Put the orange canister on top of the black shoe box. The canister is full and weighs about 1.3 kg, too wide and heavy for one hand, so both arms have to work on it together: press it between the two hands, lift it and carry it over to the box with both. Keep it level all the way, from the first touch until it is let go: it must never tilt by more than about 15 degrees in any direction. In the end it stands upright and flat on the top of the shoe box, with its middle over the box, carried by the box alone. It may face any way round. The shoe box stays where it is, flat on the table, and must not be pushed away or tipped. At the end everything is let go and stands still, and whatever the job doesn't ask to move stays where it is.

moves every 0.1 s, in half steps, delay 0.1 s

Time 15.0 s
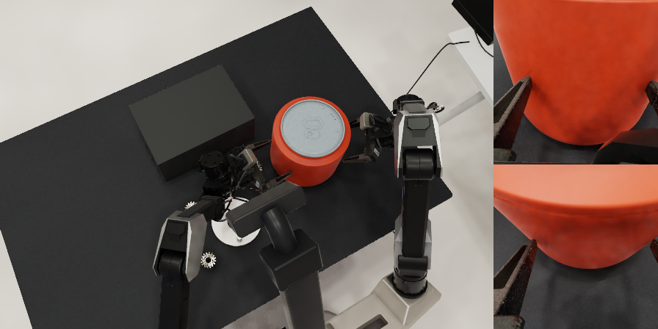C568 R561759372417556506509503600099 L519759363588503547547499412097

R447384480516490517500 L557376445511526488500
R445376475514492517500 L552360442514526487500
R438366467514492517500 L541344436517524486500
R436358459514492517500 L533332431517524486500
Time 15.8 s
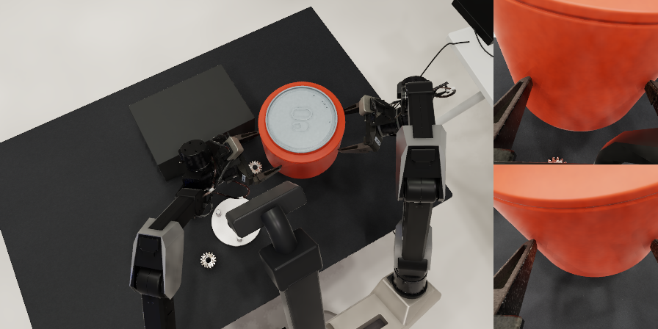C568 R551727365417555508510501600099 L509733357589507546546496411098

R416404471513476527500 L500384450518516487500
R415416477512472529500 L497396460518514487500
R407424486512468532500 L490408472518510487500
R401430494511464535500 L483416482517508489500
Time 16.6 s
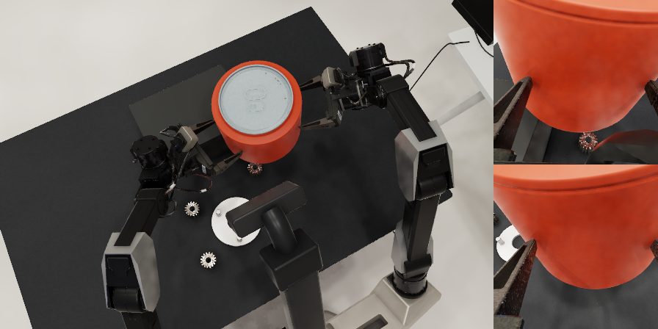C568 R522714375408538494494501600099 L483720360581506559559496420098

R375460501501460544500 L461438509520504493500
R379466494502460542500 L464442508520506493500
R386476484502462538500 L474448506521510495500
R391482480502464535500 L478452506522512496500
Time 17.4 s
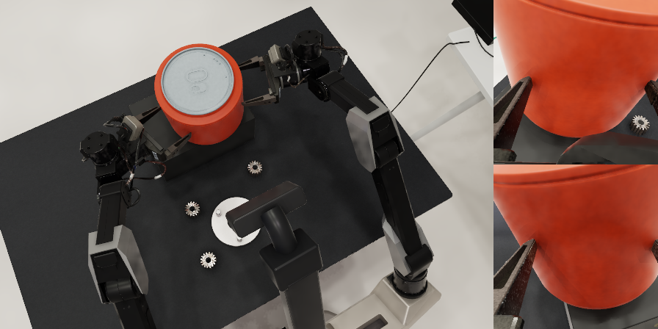C568 R488719392403508479479501598099 L451721371571505570571497429098

R435480447506472523500 L537470499518520496500
R443476442506472522500 L545470497518522496500
R456478442505476516500 L550474495514520496500
R464484444503478511500 L549486493508518498500
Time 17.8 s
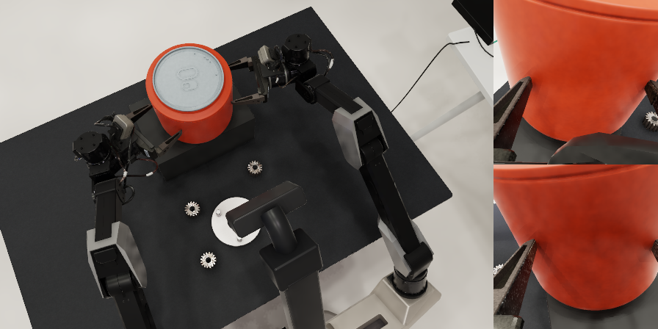C568 R483723395403503478478501598099 L446724374570503571571498430098

R475492457499484506500 L537494495504512497500
R482502474496490503500 L520504497501506498500
R500504491499496502500 L499506493500502500500
R518502505502502501500 L477500488499498502500
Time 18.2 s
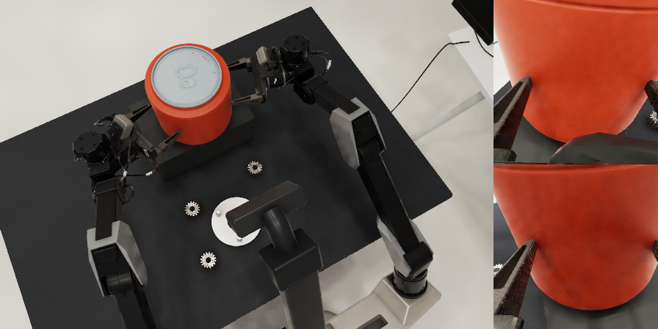C568 R482726396402504478478502598099 L445726375570503572572499430098

R517490502 L479492489
R511488501 L485492494
R503490499 L495498497
R501494498
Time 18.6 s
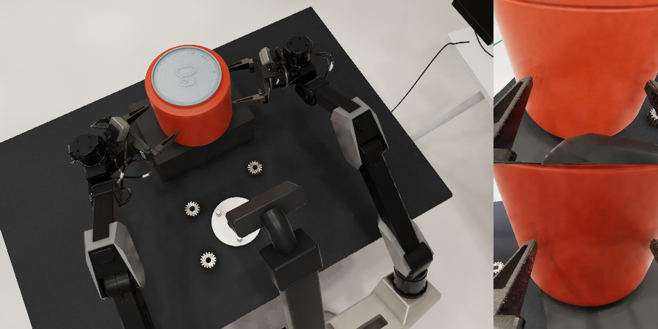C568 R483726396402503479479500598098 L444725373570503572572500430097

R503494499
R503494499
R501494498
R500496500
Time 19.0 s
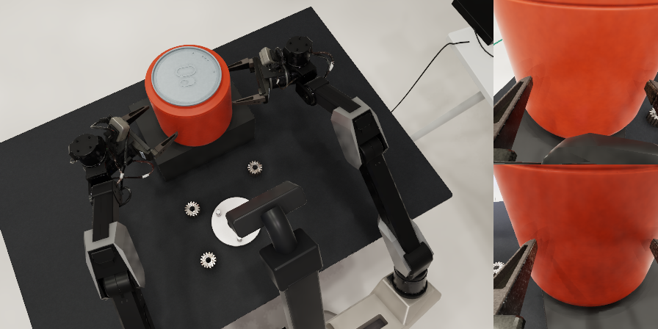C568 R483725396402503478478500598098 L443725373569504572572500430097

hold
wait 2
R512500504 L490498493
R522498510 L481496485500498500500
R541496508500508500500 L475494471500492500500
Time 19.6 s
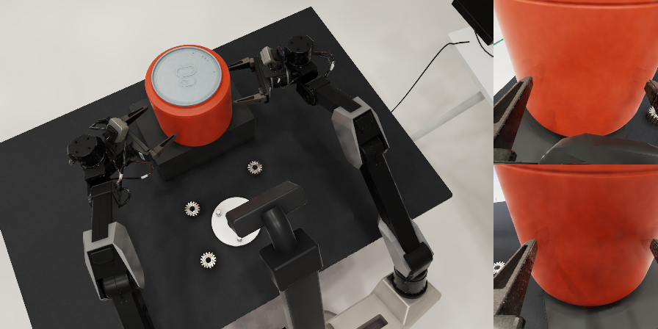C568 R485725397402503478478500598098 L442725372569504572572500431097

R549492502500514500500 L475490457502486501500
R557488483501522498500 L486486442502478501500
R557480470503526499500 L498480433502474501500
R550478459502526501500 L510478435500476500500
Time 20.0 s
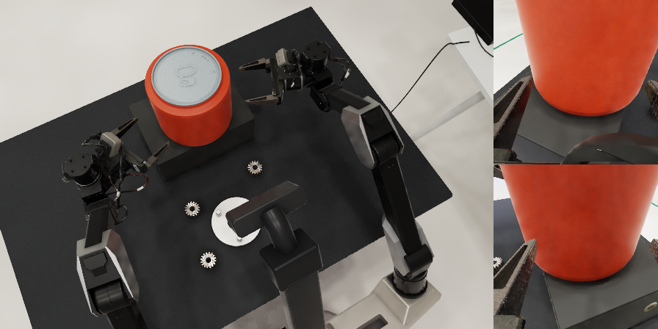C568 R494726397401504489489501599098 L438726364560504580580500440097

R541478458502524501500 L517478443503478499500
R522486471502512501500 L516482466503488499500
R508490486 L512490486
R501494498 L504494497
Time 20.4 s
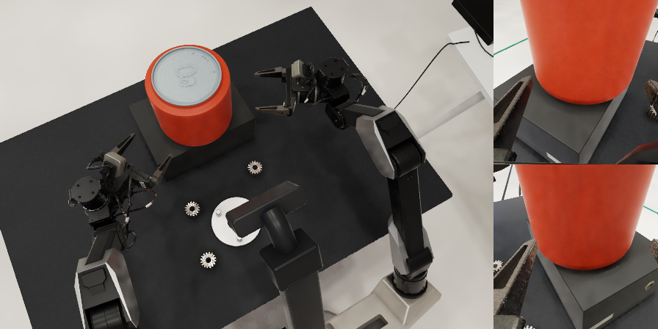C568 R501723391400503502502500600098 L439723355550503587587500450097

hold
hold
hold
hold
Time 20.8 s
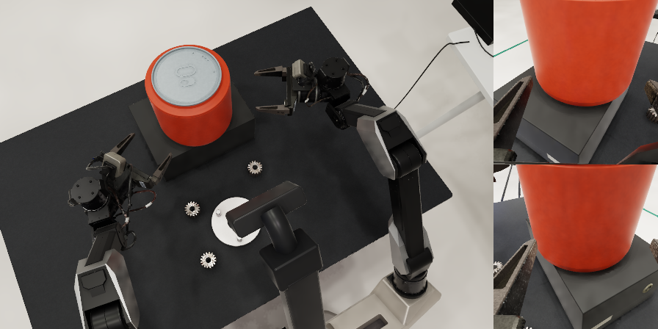C568 R501722391400503502502499600098 L439722355550503587587501450097

hold
hold
hold
hold
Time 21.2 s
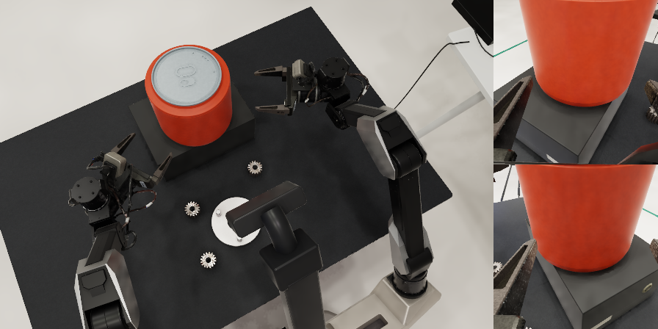C568 R501722391400503502502499600098 L439722355550503587587501450097

hold
hold
hold
hold
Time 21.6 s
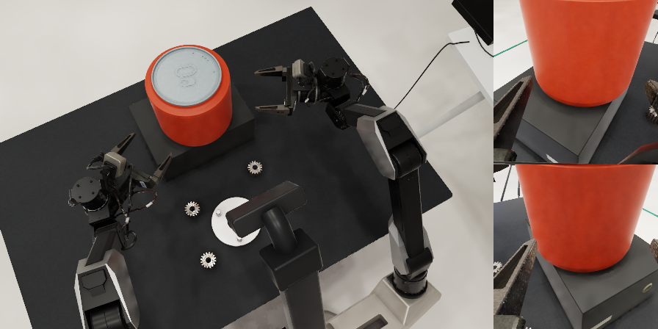C568 R501722391400503502502499600098 L440722355550503587587500450097

done
